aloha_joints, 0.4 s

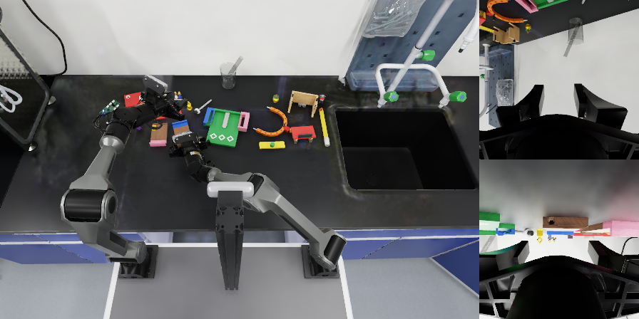R joints 57 153 -116 82 -34 -63, 467 178 47, 88 30 -38, -33 94 -1, 85. L joints -2 90 -71 -65 33 76, 451 170 304, 74 -52 -43, 58 82 0, 40. Camera -199 -12 1038, 50 -2 -87, -1 -100 2
[-0.038, 1.572, -1.234, -1.132, 0.571, 1.324, 0.47, 0.990, 2.662, -2.017, 1.426, -0.590, -1.106, 0.99]

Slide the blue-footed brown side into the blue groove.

[-0.038, 1.572, -1.234, -1.132, 0.571, 1.324, 0.46, 0.982, 2.794, -2.191, 1.442, -0.590, -1.139, 1.00]
